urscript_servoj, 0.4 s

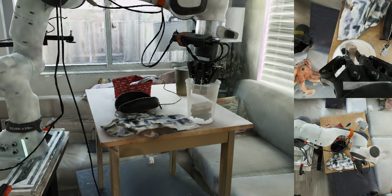R joints -11 22 -2 -85 -3 102 -41, 633 -156 108, -10 -4 -99, -49 87 2, 26. Camera 389 -972 327, 8 95 -29, 100 -8 0
servoj([-0.1860, 0.3812, -0.0390, -1.4775, -0.0534, 1.7819, -0.7091])
rq_move(180)

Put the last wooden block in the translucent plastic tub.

servoj([-0.1884, 0.3628, -0.0394, -1.5194, -0.0522, 1.8237, -0.6989])
rq_move(243)
